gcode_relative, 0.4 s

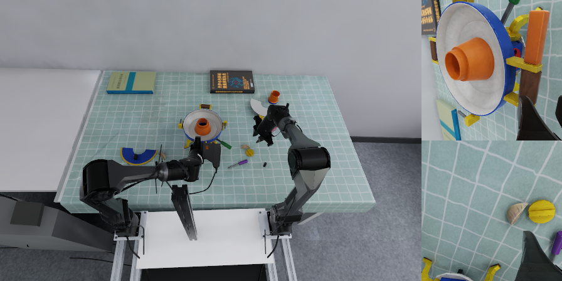R 346 -239 113, 10 16 -98, -92 -36 -15, 27. L 247 24 170, 70 -7 -71, -71 7 -70, 26. Camera -194 -8 968, 52 -2 -85, -1 -100 2

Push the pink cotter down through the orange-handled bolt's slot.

T1 G91 G1 X33.3 Y-32.6 Z-14.9 A-8.2 B-0.8 C5.0 S27.8
T2 G91 G1 X0.0 Y0.0 Z0.0 A0.0 B0.0 C0.0 S25.3
